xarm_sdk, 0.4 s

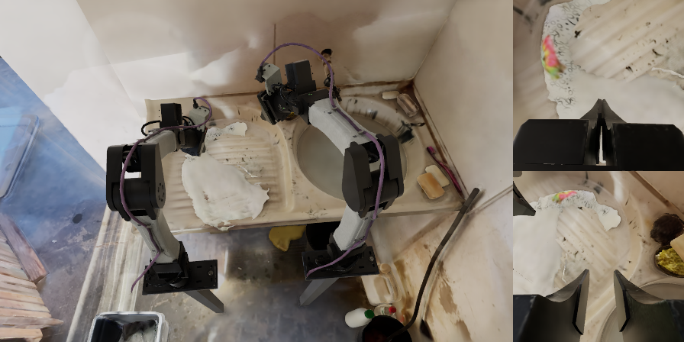R 432 -58 188, 57 57 -59, 71 -71 0, 31. L 412 162 50, 52 -42 -74, -57 -82 7, 0. Camera -184 13 894, 50 -3 -86, -8 -100 -2
right.set_servo_cartesian([431.8, -57.7, 187.5, 179.8, -54.2, 45.3])
right.set_gripper_position(298)
left.set_servo_cartesian([412.4, 162.5, 50.0, 174.6, -41.7, -31.3])
left.set_gripper_position(0)

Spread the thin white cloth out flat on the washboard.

right.set_gripper_position(299)
left.set_servo_cartesian([417.6, 155.5, -4.9, 179.3, -40.7, -34.5])
